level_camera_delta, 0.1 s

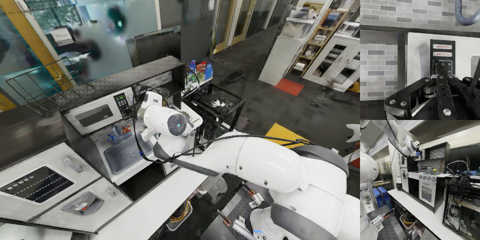R -251 445 485, -71 35 61, -65 0 -76, 0. Camera 987, -1 74 67, 100 1 0

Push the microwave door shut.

R494499508501500500499
